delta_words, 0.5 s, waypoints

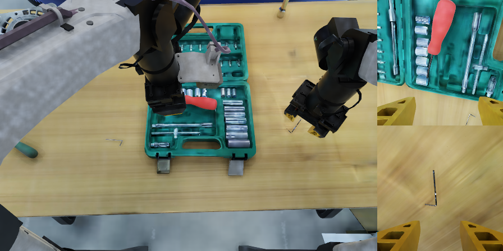R 248 522 231, 3 100 1, 74 -2 -67, 35. L -40 439 266, 11 98 15, 11 14 -98, 57. Camera 578, -1 92 40, 100 1 0

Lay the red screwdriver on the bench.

R left 1 up 1 away 4 tipaway 0 close 1 L right 48 down 23 away 20 tipaway 1 cw 17 tipleft 3 close 1
